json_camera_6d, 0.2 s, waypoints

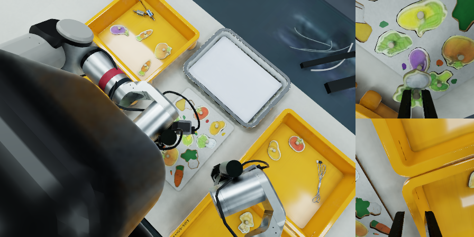R 141 205 741, 3 20 98, 43 88 -20, 22. L -65 40 782, -4 14 99, 1 99 -14, 10. Camera 855, 0 -22 -98
{"right": {"position": [0.141, 0.205, 0.741], "rotation": [0.904, -0.422, 0.063, 0.426, 0.883, -0.196], "gripper": 0.022}, "left": {"position": [-0.065, 0.040, 0.782], "rotation": [0.999, -0.007, 0.039, 0.013, 0.990, -0.139], "gripper": 0.010}}

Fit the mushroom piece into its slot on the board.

{"right": {"position": [0.173, 0.254, 0.739], "rotation": [0.990, -0.140, -0.012, 0.135, 0.967, -0.217], "gripper": 0.023}, "left": {"position": [-0.014, 0.083, 0.782], "rotation": [0.919, 0.390, -0.052, -0.394, 0.914, -0.102], "gripper": 0.000}}
